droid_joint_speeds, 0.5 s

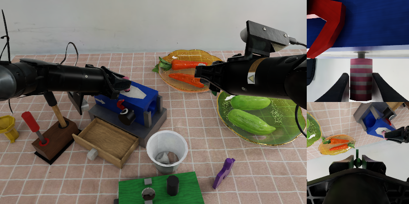R joints 31 80 -61 -13 22 42, 367 -92 237, 73 35 -59, -15 92 35, 17. L joints -4 109 -73 -81 43 -75, 465 106 149, 50 -71 -50, 80 60 -3, 19. Camera 13 19 529, 70 1 -71, -1 -100 -3

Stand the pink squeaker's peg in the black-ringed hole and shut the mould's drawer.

[0.00, 0.00, 0.00, 0.00, 0.00, 0.00, 1.00, 0.00, 0.02, 0.00, -0.01, 0.00, 0.00, 1.00]
